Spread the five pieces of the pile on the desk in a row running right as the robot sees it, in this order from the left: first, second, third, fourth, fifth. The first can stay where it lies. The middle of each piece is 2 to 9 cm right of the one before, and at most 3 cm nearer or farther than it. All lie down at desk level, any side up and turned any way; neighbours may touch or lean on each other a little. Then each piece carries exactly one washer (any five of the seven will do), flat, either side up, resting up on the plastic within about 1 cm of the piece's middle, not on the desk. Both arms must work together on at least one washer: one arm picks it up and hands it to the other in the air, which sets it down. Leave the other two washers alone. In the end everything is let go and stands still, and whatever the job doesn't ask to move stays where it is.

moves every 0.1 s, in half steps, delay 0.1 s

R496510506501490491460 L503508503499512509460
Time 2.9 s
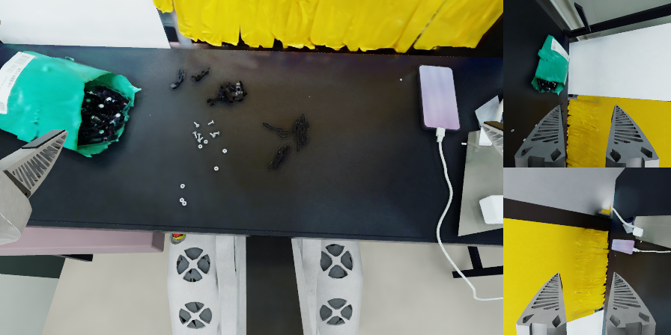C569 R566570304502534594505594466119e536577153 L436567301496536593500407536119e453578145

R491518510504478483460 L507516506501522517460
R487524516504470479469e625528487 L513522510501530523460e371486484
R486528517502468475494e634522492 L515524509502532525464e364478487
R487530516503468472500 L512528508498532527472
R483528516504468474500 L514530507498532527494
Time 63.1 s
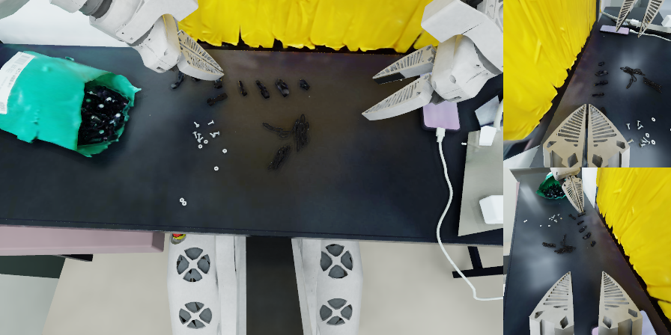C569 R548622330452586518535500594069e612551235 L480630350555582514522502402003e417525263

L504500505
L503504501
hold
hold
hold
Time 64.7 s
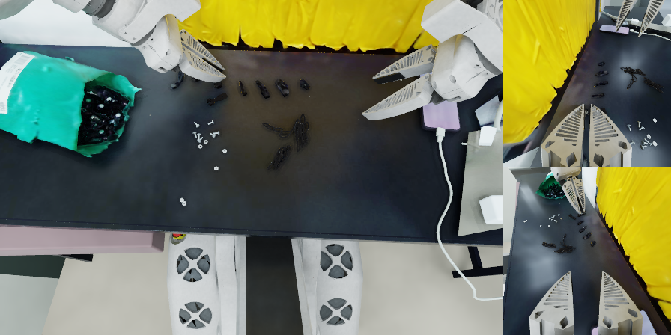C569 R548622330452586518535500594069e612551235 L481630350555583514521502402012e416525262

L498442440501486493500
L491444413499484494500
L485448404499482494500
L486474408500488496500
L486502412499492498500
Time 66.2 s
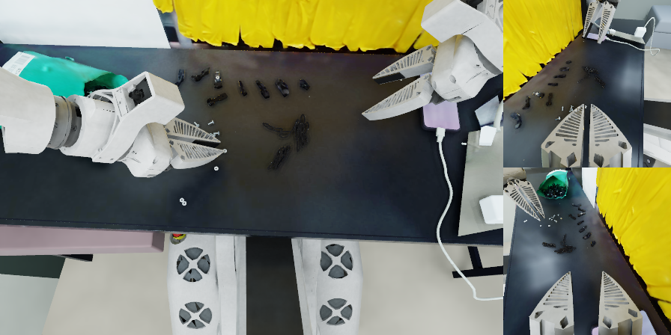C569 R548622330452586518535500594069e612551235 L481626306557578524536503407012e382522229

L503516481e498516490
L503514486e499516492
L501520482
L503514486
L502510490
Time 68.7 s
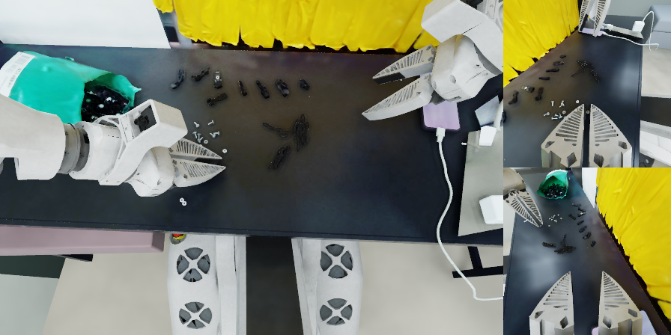C569 R548622330452586518535500594069e612551235 L481632302558578524536502407012e382525227

hold
hold
L498502501
hold
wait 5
L500500500499500503494
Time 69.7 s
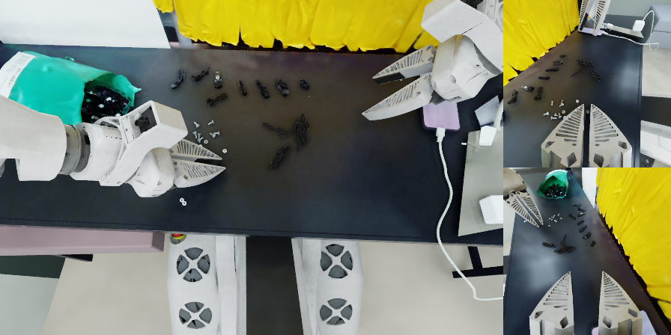C569 R548622330452586518535500594069e612551235 L481633302558578524536502407012e382525227

L500500500499500503494
hold
L496500502
hold
hold
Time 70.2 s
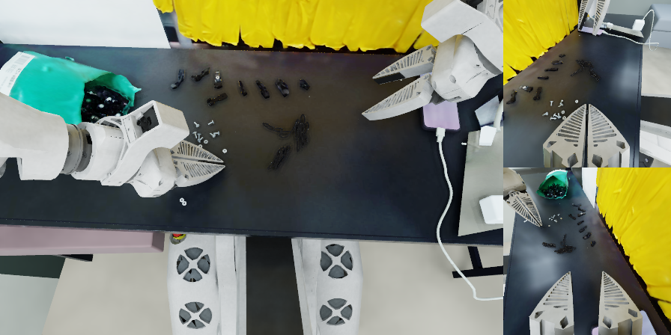C569 R548622330452586518535500594069e612551235 L481633302557579523535502406003e382525228

L500484504
L499468509
L511458535
L516460556
L517466556
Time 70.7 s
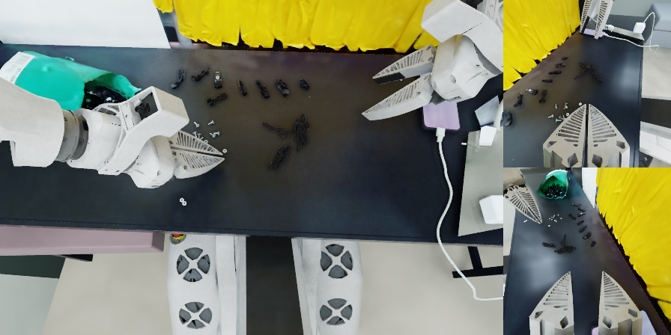C569 R548622330452586518535500594069e612551235 L482629305557579523535502407003e383525229

L520480561
L521492569
L525498572
L525500572
L525502574e545524548
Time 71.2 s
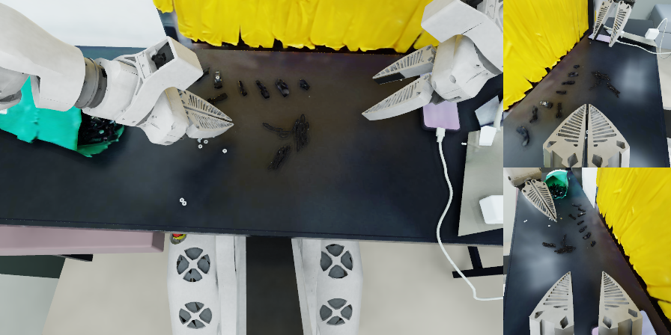C569 R548622330452586518535500594069e612551235 L486627323556579523536502407003e391528241

L527500573e547520547
L530502563
L524500555
L521496548
L517496539
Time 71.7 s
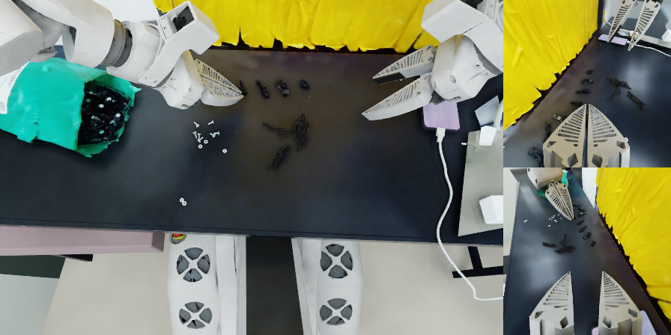C569 R548622330452586518535500594069e612551235 L490628336557579523536502407003e400531250

L515496530
L510500524
L508504518
L506504515
L507504512
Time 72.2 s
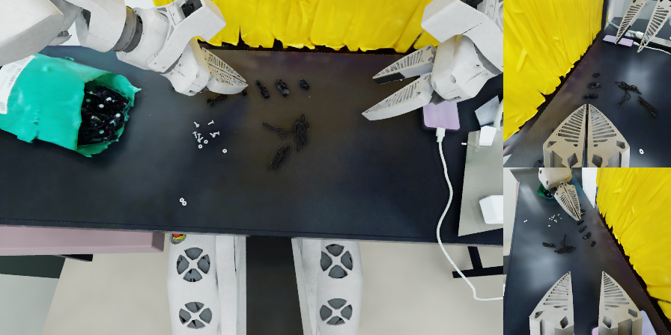C569 R548622330452586518535500594069e612551235 L492629343557579524536502407003e406531255

L507502510
L506502508
L504504505
L503506503
L503504501
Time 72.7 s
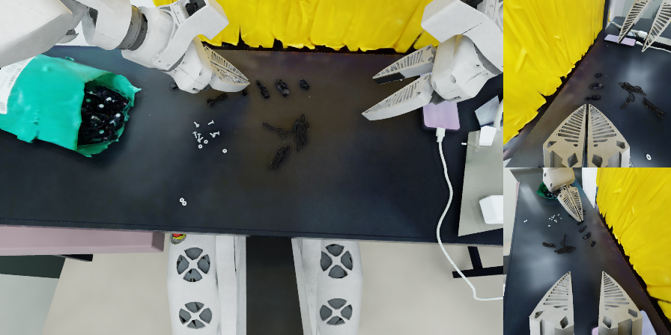C569 R548622330452586518535500594069e612551235 L493631345557579524536502407003e408532256

hold
hold
hold
L501500497499502498510
L499500498500500500510
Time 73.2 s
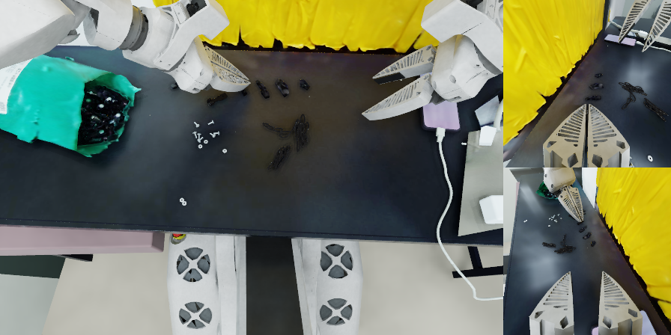C569 R548622330452586518535500594069e612551235 L493631345557579523535502407004e408532256

L498500501500500500507
hold
hold
hold
hold
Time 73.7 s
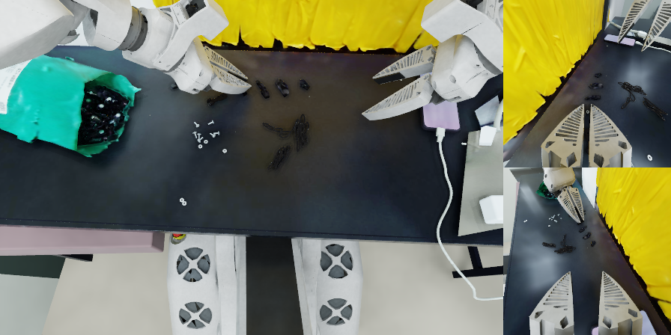C569 R548622330452586518535500594069e612551235 L493631344557579523535502406012e408531256

L498486496
L495472493
L486460478500514500500
L478454464502528499500
L471456463502534499500
L470456461502536499500
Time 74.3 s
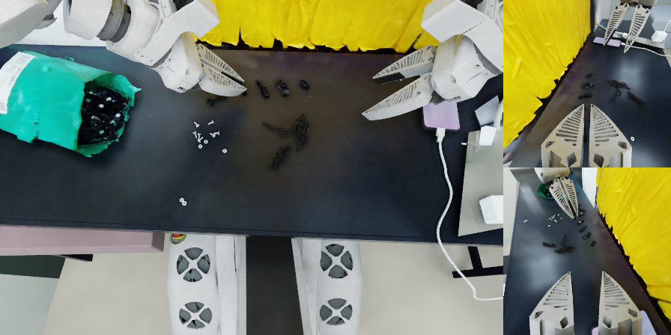C569 R548622330452586518535500594069e612551235 L490625338560579515522501403012e405528255

L468462461502534499500
L467466460502534499500
L465492454503522501500
L464516452503510501500
L473522462
